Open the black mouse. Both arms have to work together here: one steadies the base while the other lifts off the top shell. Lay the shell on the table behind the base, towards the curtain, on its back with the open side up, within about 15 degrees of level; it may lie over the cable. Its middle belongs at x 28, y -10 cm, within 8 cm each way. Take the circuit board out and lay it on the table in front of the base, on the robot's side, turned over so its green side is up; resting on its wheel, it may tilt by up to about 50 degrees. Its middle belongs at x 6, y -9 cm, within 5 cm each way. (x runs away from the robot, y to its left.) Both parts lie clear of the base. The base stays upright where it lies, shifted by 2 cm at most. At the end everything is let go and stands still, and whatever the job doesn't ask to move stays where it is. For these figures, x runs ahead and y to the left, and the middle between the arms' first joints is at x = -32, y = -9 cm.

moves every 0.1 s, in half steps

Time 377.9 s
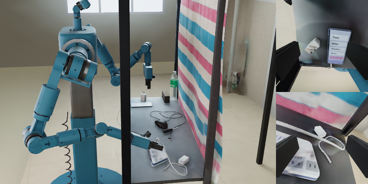C520 R529695596591540514527472408072e389672562 L518690808502600499515499401072e463665806

R506496515508498503500 L502502486500506498500
R514488526514498504500 L507506469498512498500
R527478552525496508500 L511508443497522495500
R535472576538496514500e597520448 L514508423497530493500
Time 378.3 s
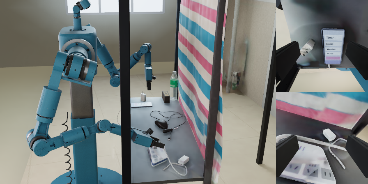C520 R532693606587543523530490405072e397675560 L520690800504600498503498400072e463666803

R542462597546494517500e624524452 L517510399495540493500
R544462610549492522500 L521512384495546491500
R542462622556494531500 L521514384495546491500
R542462628557494537500 L519514388495544491500
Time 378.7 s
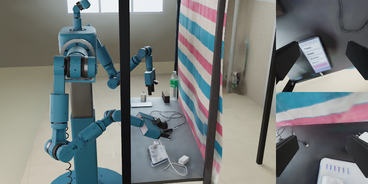C520 R539688631576547545530535411072e423681559 L525692777509599493470496405072e464667796

R537466631558494543500 L519512384495544491500
R531470630557496549500 L520512380495546491500
R524476623551496554500 L520512378495548491500
R519482614544496559500 L520514378495548491500
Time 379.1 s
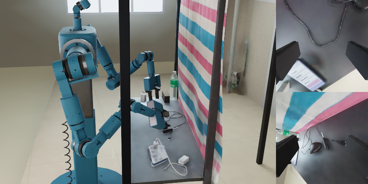C520 R544685659553552567509576435072e448684574 L529696752512598486438496421072e467666789

R515490603537500562500 L519518386495542493500
R510496598535500566500 L518520392495538493500e521484481
R503506591527502575500 L519526390495536493500e523480483
R502514583520502580500 L519534388497536493500
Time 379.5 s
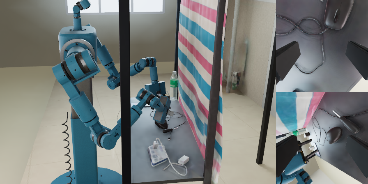C520 R544688680524556579462580454072e467681590 L533701729511597479418497442072e471663784

R502522571512504581500 L515532399497532493500
R501530559504506583500 L513526415497526493500
R503538545494506580500 L509518441499518496500e518482489
R507546533487506575500 L504512458498512498500e518482499
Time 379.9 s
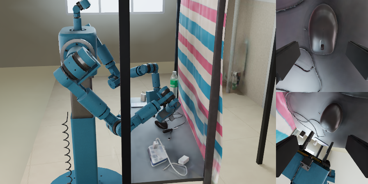C520 R542697692490561579419541457072e484672603 L535705713511596476410500457072e475660778

R509544522482508564500 L505506482
R510542514481506558500 L501502492
R509530505486504540500e564440518 L499500494
R510516501488504525500e547452507 L499500496
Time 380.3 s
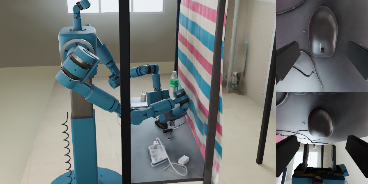C520 R542706695469562572409503458072e497660610 L536706712511596476409500458072e476659779

R509508495492502511500 L501500496
R509496495 L501500494
R505494497
R505496497
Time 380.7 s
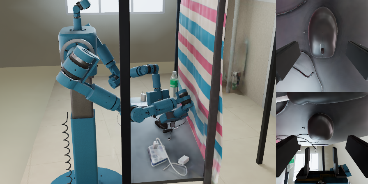C520 R543707695467563571409499459072e500658611 L536706712511596476409500458072e476659779

R505496495
R503496496
hold
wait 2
R497504510 L500510498
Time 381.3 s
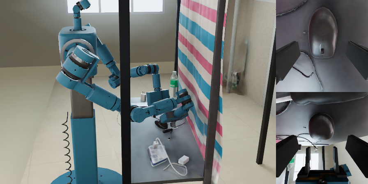C520 R544707694468563571409499459072e500658611 L536706712511596475409500459072e476659778

R493508519498500498500 L501520494500502500500
R487516532496502497500 L501532492
R484522542496504499500 L501542490500502502500
R482522538 L499540492
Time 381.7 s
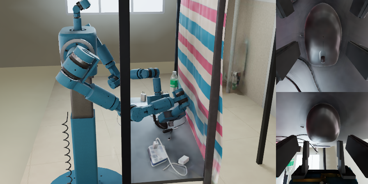C520 R541710701470565570408500461072e498658614 L537713710511596475408500460072e475660777

R485520530 L501532496
R491514521e502496500 L500524498
R492508513e505496493 L500516498
R498506502 L498508498500500500495
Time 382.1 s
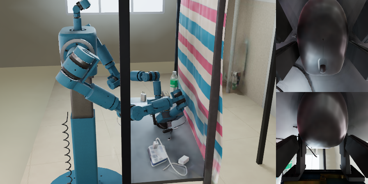C520 R539713705470565570408500460072e497658615 L537717709510596475408499460071e474661777

L500502500500500500495
L500500500500500500494
L500500500500500500494
L500500500500500500494
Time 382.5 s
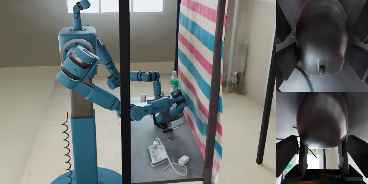C520 R539713705470565570408500460072e497658615 L537718709510596475408499460063e474661777

L500500500500500500494
L500500500500500500494
L500500500500500500494
L500500500500500500495
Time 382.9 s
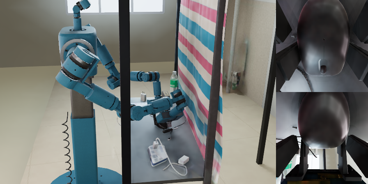C520 R539713705470565570408500460072e497658615 L537718709510596475408499460061e474661777

L500500500500500500495
L497504504500500500507
L497508508
L497506506
hold
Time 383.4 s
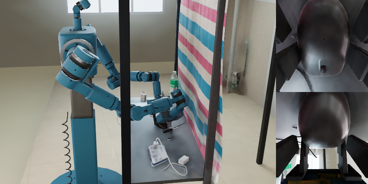C520 R539713705470565570408500460072e497658615 L537718709511596474408500460061e473661777

hold
hold
R500500500500500498460
R500500500500500498460
R500502498500500500460
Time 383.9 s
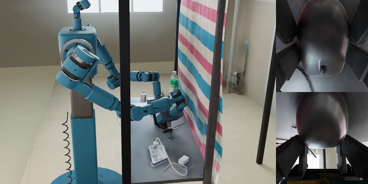C520 R539713705470565570408500460059e497658615 L537718710511596474408500460061e473661777

R500500498500500500460
R500500500500500500460
R502500500498500500460
R500494500
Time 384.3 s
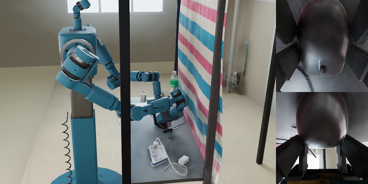C520 R539713705470565570408500460059e497658615 L537718710511596474408500460061e473661777

R500490500
R500482502
R500474502
R500478502
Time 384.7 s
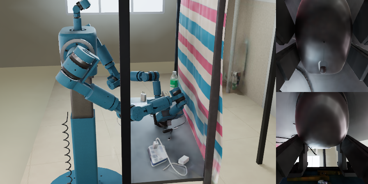C520 R539710705470566569408499461059e497658615 L537717709511596474408500460061e473661777

R499482504e510494485 L500504502
R500490502e510494485
hold
hold
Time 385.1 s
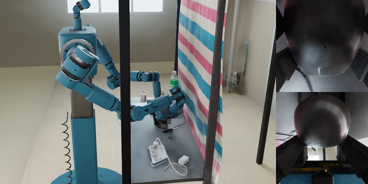C520 R539708705470566569408499460059e499657613 L537718709511596474408500461061e473661777

hold
hold
R500494500 L498498500500500500514
R500488498 L498494500500500500512
R506478489 L497488506494500497505
